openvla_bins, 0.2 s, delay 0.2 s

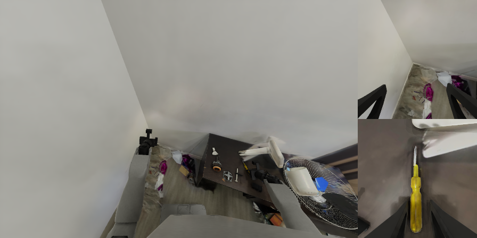R 605 443 858, -4 15 99, 100 -7 5, 32. L -242 163 841, -10 -17 98, 99 11 12, 89. Base. Camera 958, 0 -66 -75

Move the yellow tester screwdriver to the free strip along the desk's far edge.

128 128 128 128 128 128 0 128 128 128 128 128 128 252 128 128 128
